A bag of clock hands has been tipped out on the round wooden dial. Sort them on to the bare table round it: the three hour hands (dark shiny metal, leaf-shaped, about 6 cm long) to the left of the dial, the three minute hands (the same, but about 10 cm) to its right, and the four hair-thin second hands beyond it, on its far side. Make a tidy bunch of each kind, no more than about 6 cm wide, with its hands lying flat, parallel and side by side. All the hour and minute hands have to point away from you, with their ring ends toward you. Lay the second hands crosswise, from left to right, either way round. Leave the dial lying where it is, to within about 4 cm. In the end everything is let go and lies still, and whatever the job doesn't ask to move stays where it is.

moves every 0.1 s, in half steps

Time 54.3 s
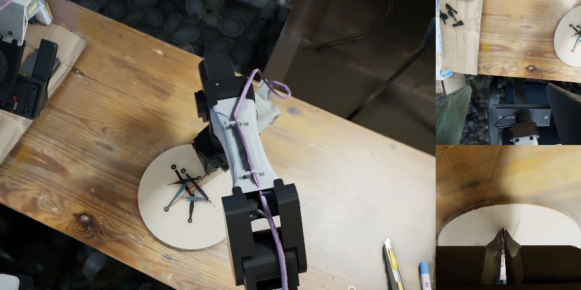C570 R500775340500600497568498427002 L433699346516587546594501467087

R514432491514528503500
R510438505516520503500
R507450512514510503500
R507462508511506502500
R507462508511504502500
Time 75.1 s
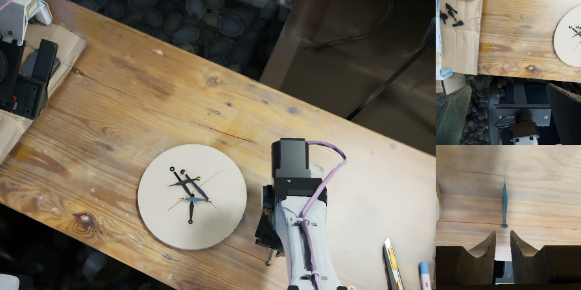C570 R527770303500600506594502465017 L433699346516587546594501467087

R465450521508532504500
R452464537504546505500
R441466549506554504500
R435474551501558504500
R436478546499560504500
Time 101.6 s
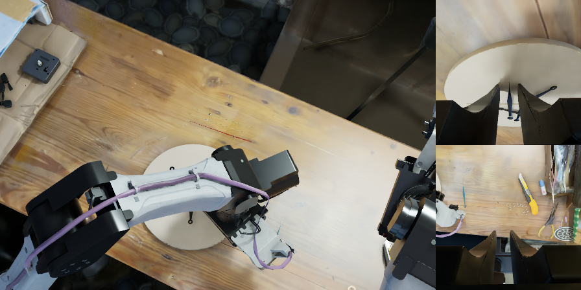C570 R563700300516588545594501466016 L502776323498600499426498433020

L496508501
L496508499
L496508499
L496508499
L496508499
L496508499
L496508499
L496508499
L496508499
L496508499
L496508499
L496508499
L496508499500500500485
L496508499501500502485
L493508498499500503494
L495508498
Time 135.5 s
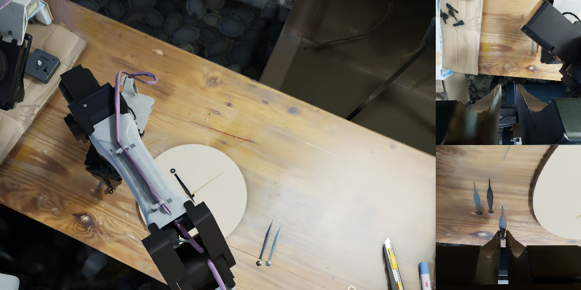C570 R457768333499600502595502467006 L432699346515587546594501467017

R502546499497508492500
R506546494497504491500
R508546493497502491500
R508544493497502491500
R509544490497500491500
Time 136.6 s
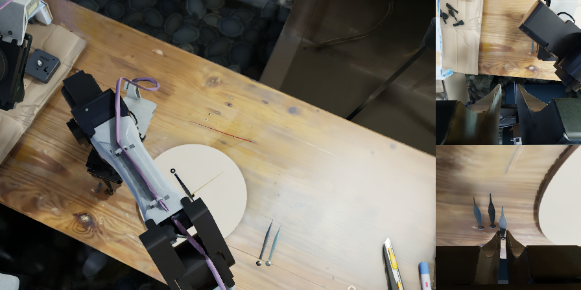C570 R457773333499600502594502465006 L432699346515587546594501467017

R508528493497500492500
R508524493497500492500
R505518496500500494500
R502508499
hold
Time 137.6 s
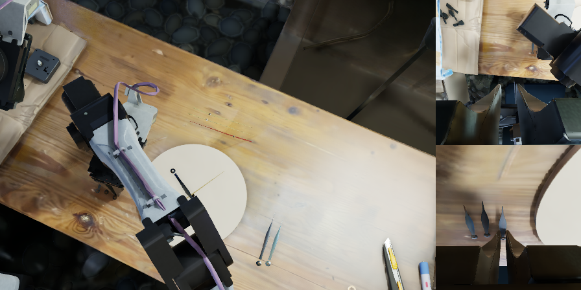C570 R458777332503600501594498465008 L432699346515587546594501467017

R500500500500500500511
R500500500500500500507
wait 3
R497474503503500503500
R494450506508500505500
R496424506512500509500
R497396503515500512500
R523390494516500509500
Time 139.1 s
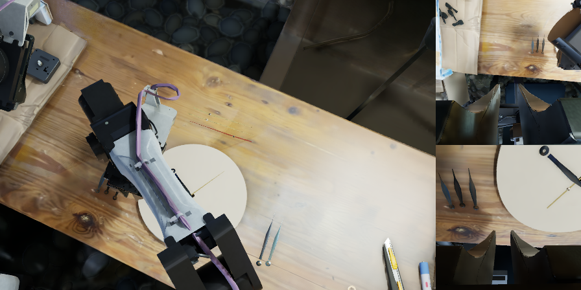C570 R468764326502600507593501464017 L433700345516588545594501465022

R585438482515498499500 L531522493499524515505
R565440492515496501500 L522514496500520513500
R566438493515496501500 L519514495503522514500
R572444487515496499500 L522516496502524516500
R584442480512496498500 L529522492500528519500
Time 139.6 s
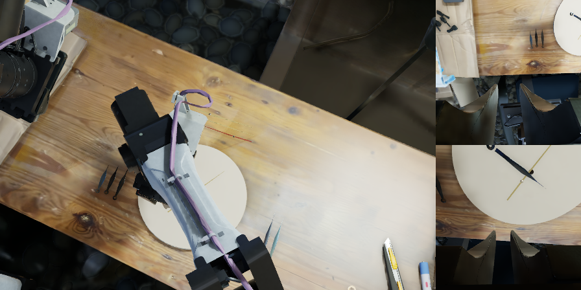C570 R482758322503599511593501464017 L440704344515590541587507451025

R566446489513498500500 L520514497501522515500
R565444492515496499500 L518516498501522515500
R571446485515496499500 L523518498501524515500
R584442480515496499500 L528526496500528517500
R566448489515496499500 L521518499500522513500
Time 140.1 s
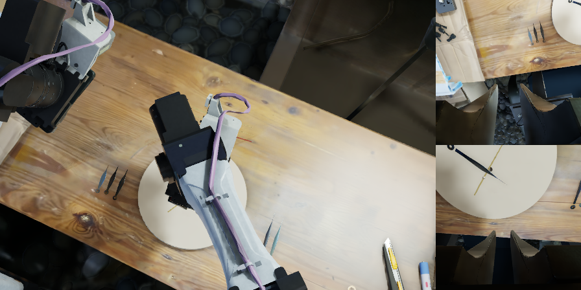C570 R495751318505599516593501464017 L445708342514592537577513438025

R564446488515496499500 L519520500501522515500
R567450480512494498500 L523522500499524515500
R583444477512496498500 L530528495498530518500
R566450483512496498500 L522522501498522513500
R565448479511494496500 L522526503498524513500
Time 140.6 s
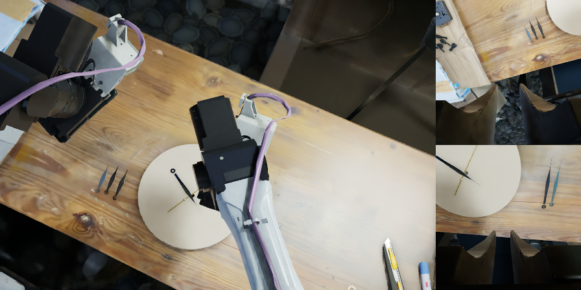C570 R507744316506597522593503464017 L450712341513593535566518427025

R567450474509494495500 L526528501497526516500
R580444469509496495500 L532534499496530518500
R564450477509496497500 L524528502497524514500
R561450476509494497500 L522528503497524514500
R565450473509494497500 L526528501497526514500
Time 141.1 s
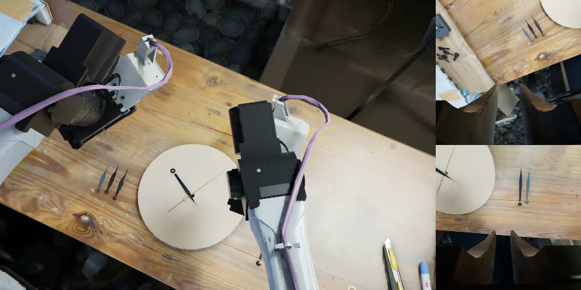C570 R519737312508597525593502464017 L455716339512594531552521417025

R576442470511494496500 L533534499497530516500
R555448476510494498500 L526530501497524514500
R551446477510492498500 L523530500497524514500
R554440478512492498500 L526530501497526514500
R567424480516492498500 L531536497497532514500
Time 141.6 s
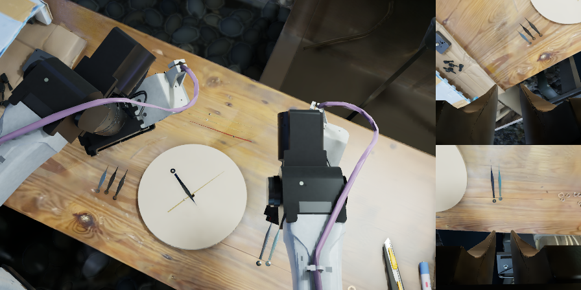C570 R532731307512596525593498462017 L461721338510595528536522410025

R547428489519492500500 L523530500496526512500
R545426490519490500500 L526532497497530514500
R548426485517490500500 L535538498495534515500
R544430486519492500500 L533538497495532515500
R546424486521490499500 L533542497493536515500
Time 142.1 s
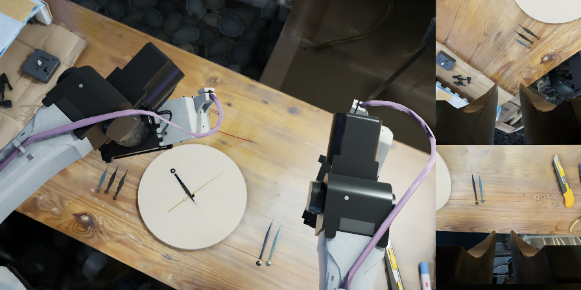C570 R544722305514594530592498462017 L466727337508597523517522404025

R547420483521490499500 L537544495495538515500
R544426486520490497500 L533538497494536513500
R542424487520490497500 L532542495495538515500
R544422482520490497500 L536546493494540513500
R540428486518490498500 L531542493494536513500
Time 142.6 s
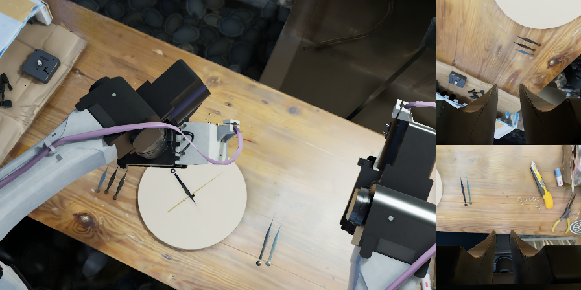C570 R555711302517592536592498461017 L473733336506598520494520402025

R540430488518490496500 L531546493492538513500
R543428489516488496500 L534548494491540512500
R538436493516490496500 L531544493491536512500
R518454498513490500500 L535550490490540512500
R499472498511488500500 L540556488489546510500
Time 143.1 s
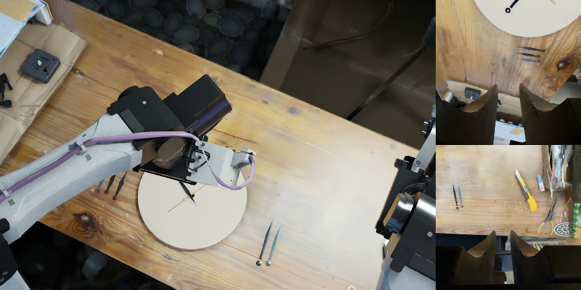C570 R563703300518589541593498462017 L478741336503599516472516405025

R494480500509490501500 L543566484487552511500
R493482498509492501500 L541572483485556512500
R495482498509494501500 L539572484485558512500
R495482498509496501500 L537574485484558510500
R495482498509496501500 L533576484482560509500
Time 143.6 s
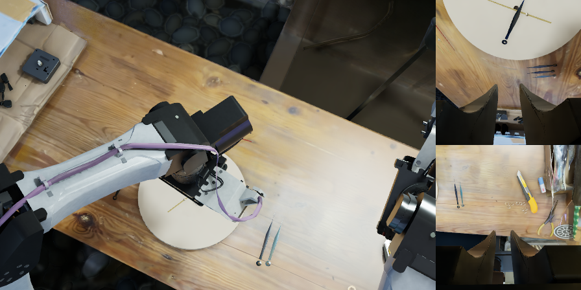C570 R563702300516589542594500465017 L485753334501600509442508419025

R495482498506498500500 L526576484482558509500
R497486497 L518556485486544507500
R497490497 L515552484487544505500
R499496496 L514548486486544503500
L510546486487538505500
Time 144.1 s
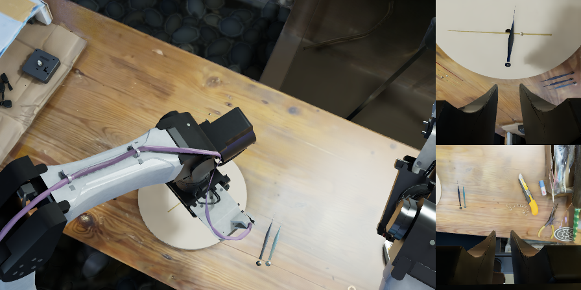C570 R562700300516588545594500466017 L487762333499600504422502437025

L508544487489528504500
L509540488490516502500
L507538489492510501500
L504536488492506501500
L502534489492504503500
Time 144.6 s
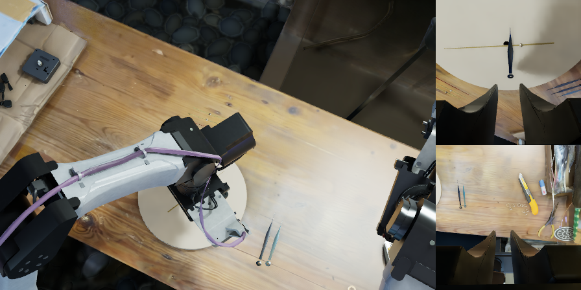C570 R562700300516588545594500466017 L488767333499600502418500443025

L502534489492504503500
L502536489492504503500
L502532489492504503500
L502526489492504503500
L502520489492502501500
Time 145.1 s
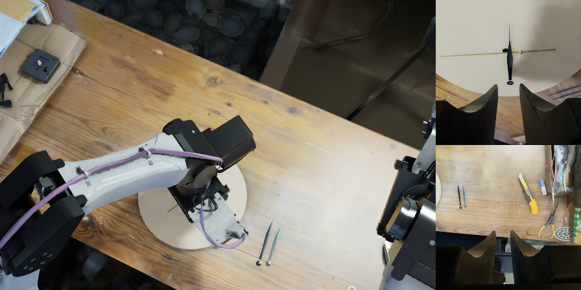C570 R562700300516588545594500466017 L487769333498600502417500444025

L502518489494502500500
L502518489494502500500
L502516489494502500500
L503514490494502502500
L502510493
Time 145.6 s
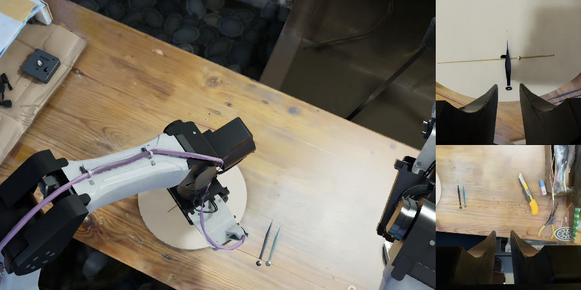C570 R562700300516588545594500466017 L487771332498600500417498444025

L503504497
L504500499
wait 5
L503496501
L503496503
L503496503
L503500503
L503504501
L500508500
L500512500
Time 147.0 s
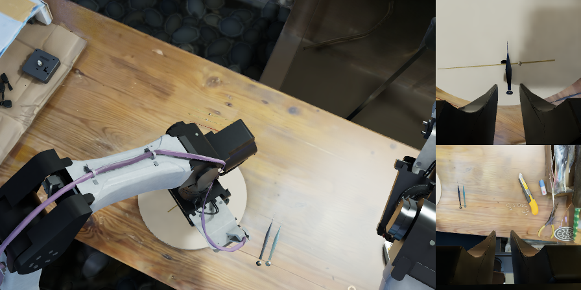C570 R562700300516588545594500466017 L488772332498600499417498444025

L497518499
L495522498
L490524495
L487526492
L487520492
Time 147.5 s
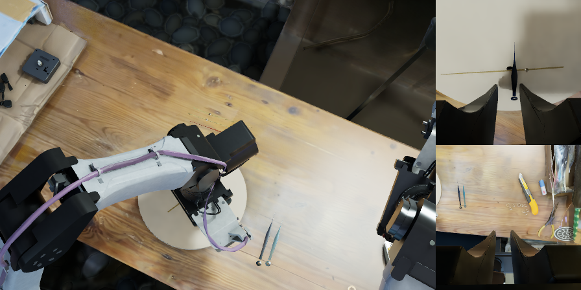C570 R562700300516588545594500466017 L489775333499600500417499444025

L487516492
L487512494
L487510494
L487510494
L489510493
L490508495
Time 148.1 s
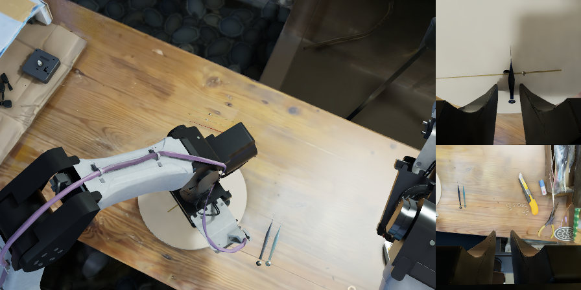C570 R562700300516588545594500466017 L489776332499600499417499444025

L492506496
L492506496
L492506496
L492506496
L492506496
L492506496
L492506496
L492506496
L492506496
L492506496
L492506496498498501481
L492506496498498501481
L494506496498498501490
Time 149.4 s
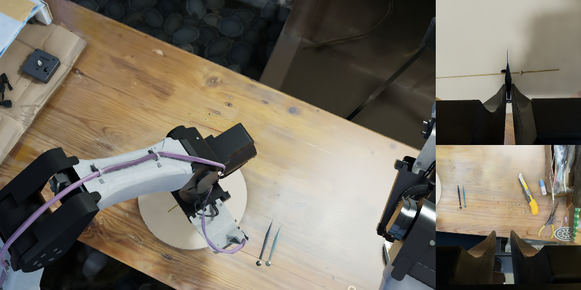C570 R562700300516588545594500466017 L488776332498600500417498444005

L497506497
L497506497
L497506497
L500492500501498496506
L505478502504498492500
L505466502505498490500
L505452502507498489500
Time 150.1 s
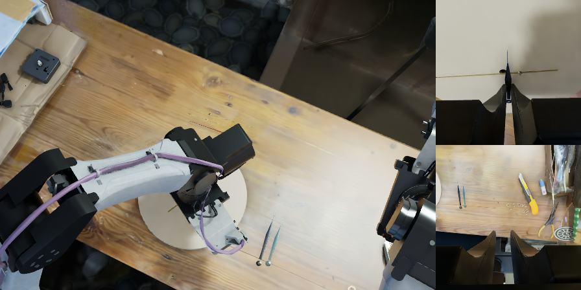C570 R562700300516588545594500466017 L488775332499600500417499444005

L508442504506484487500
L508436505507468485500
L508446505506470487500
L512454509506478487500
L514458510505486490500
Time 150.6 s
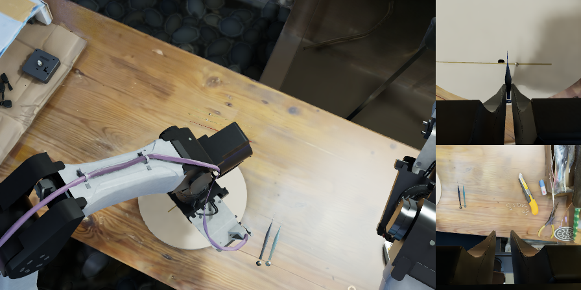C570 R562700300516588545594500466017 L487772331501600501423502436005

L514460510505490490500
L517460511507492489500
L519460512507494489500
L517462513507496489500
L514474510504498492500
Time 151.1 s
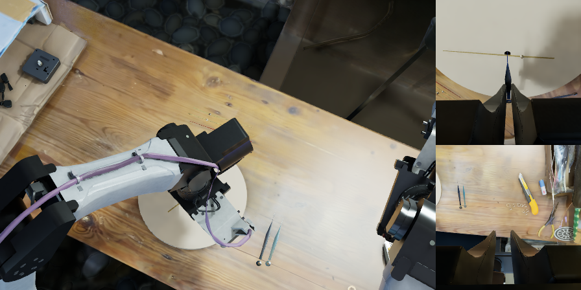C570 R562700300516588545594500466017 L488768332505600504425506434005

L506488506
hold
hold
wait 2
L500502500497454497500
L500502500494406496500
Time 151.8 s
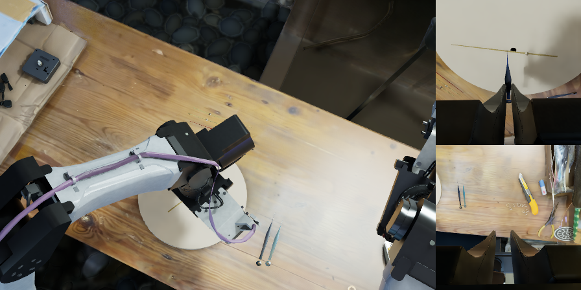C570 R562700300516588545594500466017 L490766332507600505432508427005

L499506498490368495500
L494516496486348497500
L489522493482340496500
L491520493483336495500
L515518477485366499500
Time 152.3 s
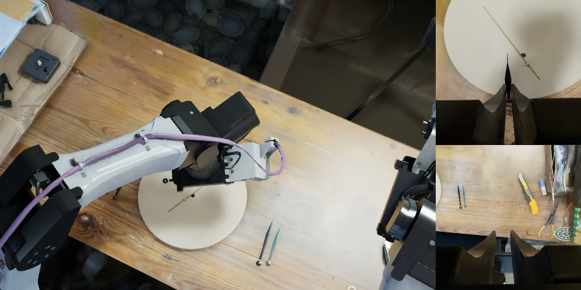C570 R562700300516588545594500466017 L490765333508600505515503401005

L541516462488396502500
L559518451489418504500
L567518444491432505500
L566518447492436507500
L565520451492438507500
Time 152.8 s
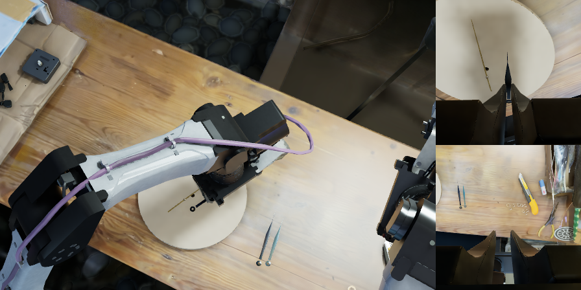C570 R562700300516588545594500466017 L502764325506600502559498420005

L564522454494438506500
L566522453495438508500
L565522451495438508500
L565524451495440508500
L541526466496456508500
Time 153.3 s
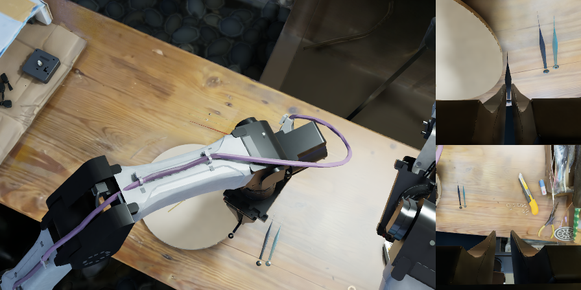C570 R562700300516588545594500466017 L515764316504600500583497445005

L537530472497456510500
L534530475497454510500
L529532479499464509500
L514544484499476509500
L502550493499488509500
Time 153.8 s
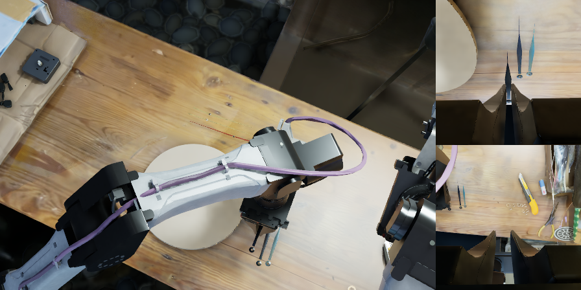C570 R562700300516588545594500466017 L521766312503600499593497464005

L497554497501494508500
L494556496501498508500
L485558495500500511500
L480562490498500513500
L478560491498500513500
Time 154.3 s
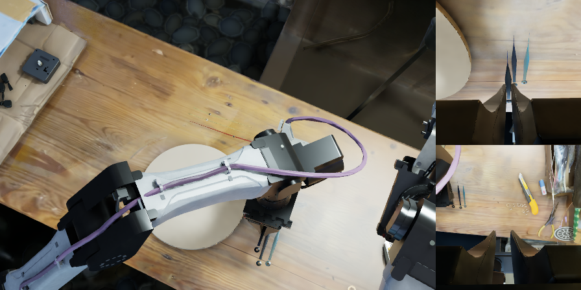C570 R562700300516588545594500466017 L523769313505600500594495466005

L478560491497500514500
L480560492498502513500
L480560492498502513500
L478554491498502513500
L476548492498502513500
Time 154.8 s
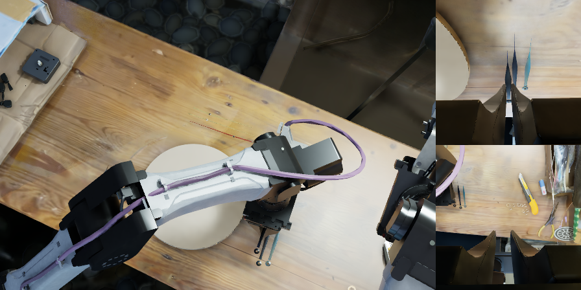C570 R562700300516588545594500466017 L523771312505600500594495466005

L478546491498502513500
L478544493498502513500
L480544492498502513500
L482536492498502511500
L490522495500500506500
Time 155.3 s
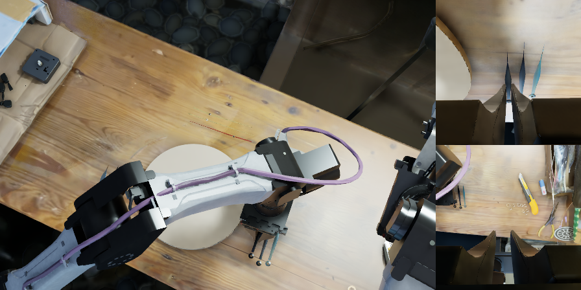C570 R562700300516588545594500466017 L521776311500600498594499466005

L496506499
hold
L499498503
L499496504
L501496502
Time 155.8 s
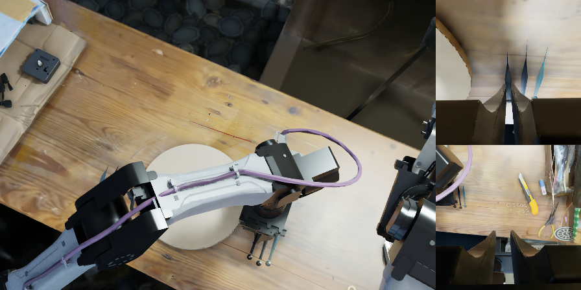C570 R562700300516588545594500466017 L520777311499600498594500466005

hold
hold
hold
hold
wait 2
L501496502500502500514
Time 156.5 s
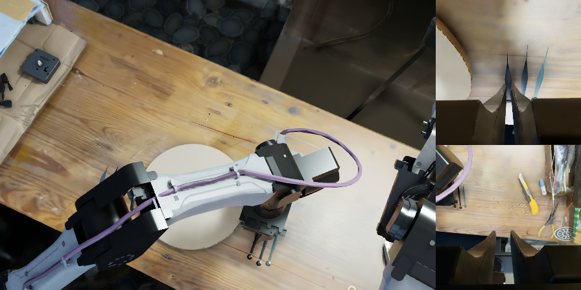C570 R562700300516588545594500466017 L520777311499600499594501466007

L501496502500502500510
L501496502499502498506
hold
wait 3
L505474502502500493500
L510452505504500488500
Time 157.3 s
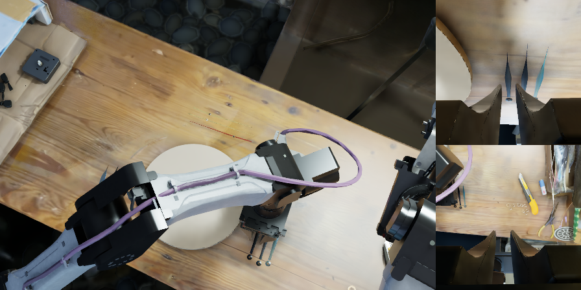C570 R562700300516588545594500466017 L520777311500600499594500466016

L507426502505500485500
L503408501505500485500
L476422515503512490505
L452444532503526497505
L457470528500526500500
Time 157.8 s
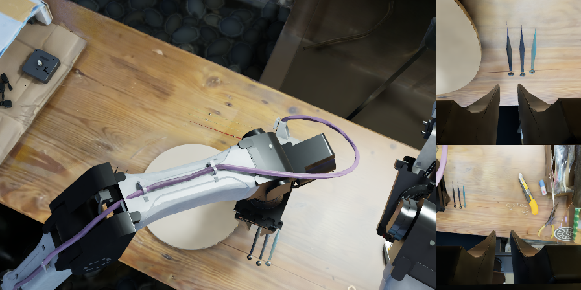C570 R562700300516588545594500466017 L518763313507600502591495460020

L441486536499530504500
L433494539498536505500
L445492530499530504500
L443490537499532503500
L438492539499538503500
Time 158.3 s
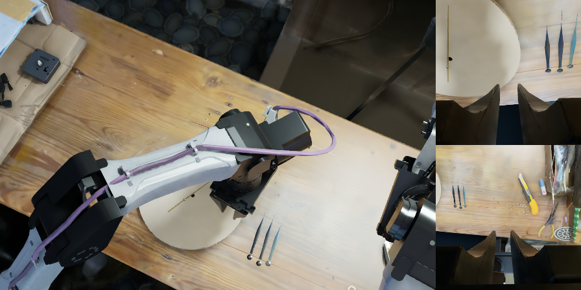C570 R562700300516588545594500466017 L507764320503600501583498444020

L448494532499530503500
L443496536498534501500
L437500538499538503500
L450498533498532501500
L451506541500532500500
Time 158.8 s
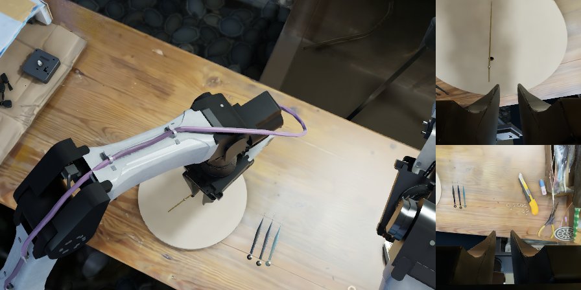C570 R562700300516588545594500466017 L496765327499600498571499429020

L453510540500532500500
L458510532500526500500
L474518522499518498500
L490526512501510497500
L496520506501506497500
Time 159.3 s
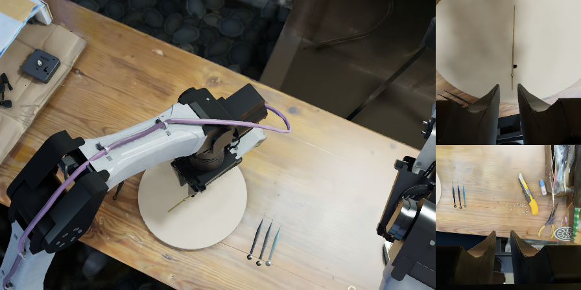C570 R562700300516588545594500466017 L491769331499600498562499421020

L496522499
L499522496498502501500
L499520496
L501522496498502501500
L500526494
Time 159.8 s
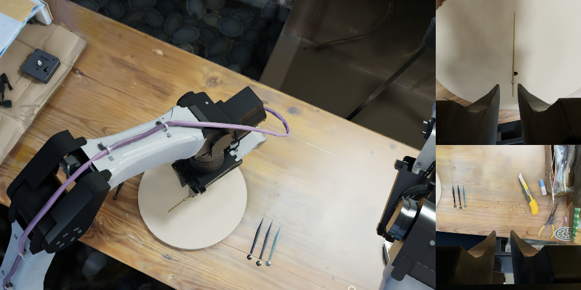C570 R562700300516588545594500466017 L491772332501600499561499421020

L499528492497504503500
L499530492
L497534492
L495532491495502504500
L495528491496502506500
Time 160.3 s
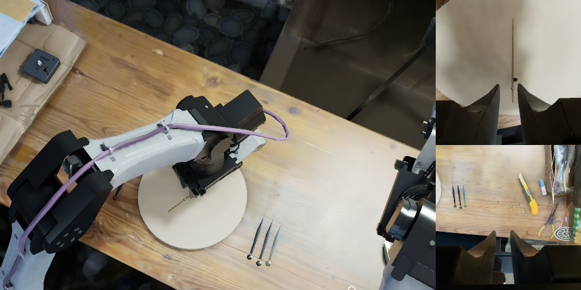C570 R562700300516588545594500466017 L491774332502600500560499420020

L495524491496502506500
L495522493495502504500
L495522493495502504500
L495522493495502504500
L495518493495500504500
L498510494
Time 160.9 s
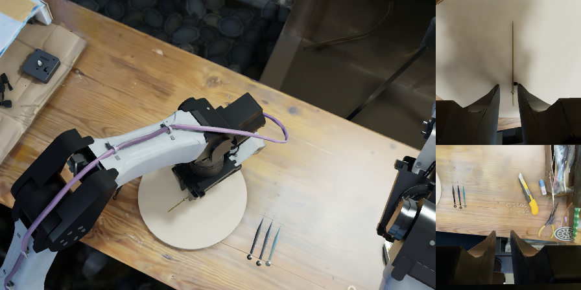C570 R562700300516588545594500466017 L491776331500600499560499420020

L501506497
L499506498
L499506498
L499506498
L499506498
L499506498
L499506498
L499506498
L499506498
L499506498
L499506498499500503485
L499506498499500503485
L499504498501500502493
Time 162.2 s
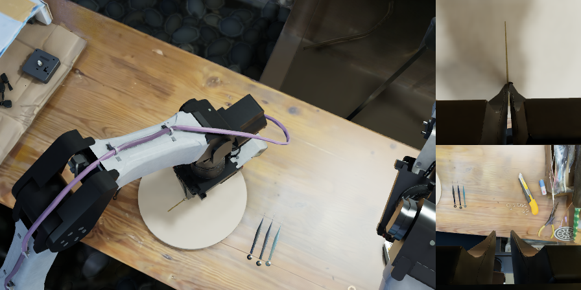C570 R562700300516588545594500466017 L491776330501600497559497420001

L496506506
L496506506
L495504504
L498490507504498499500
L502476512507498495500
L502464512508498493500
L504452511509498490500
L496440518513514489500
L490430525515530488500
L490432525513526489500
L495442521512518491500
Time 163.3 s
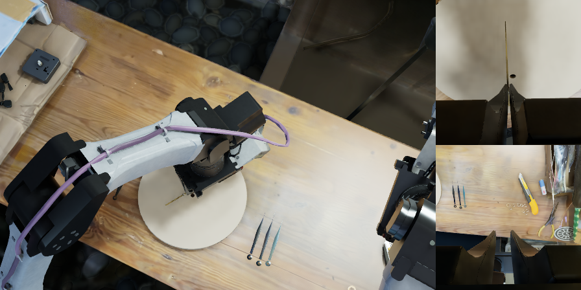C570 R562700300516588545594500466017 L491772331503600499550498414001

L495454517510508492500
L497458516510504492500
L499458515510502492500
L497458514508500493500
L498462513508498493500
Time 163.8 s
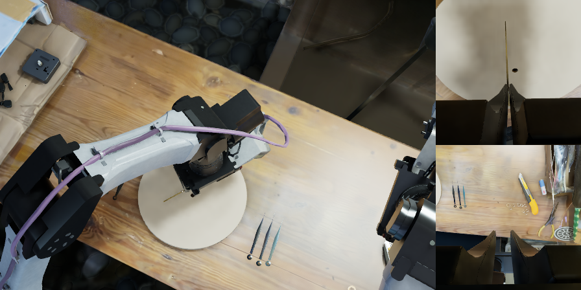C570 R562700300516588545594500466017 L491769332505600501547499412001

L500474511507498495500
L500486506
L501496502
hold
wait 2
L509498520500516500500
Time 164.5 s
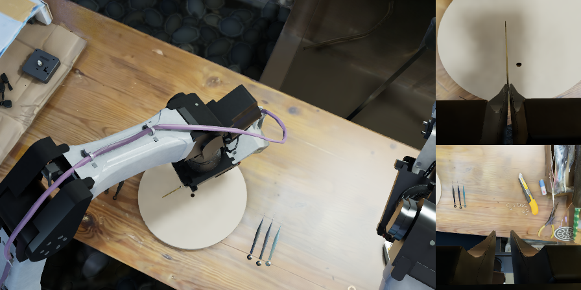C570 R562700300516588545594500466017 L490767333506600503547500412001

L516498539499532503500
L525498559501546504500
L529512564499554504500
L524520560496558508500
L524520561496558508500
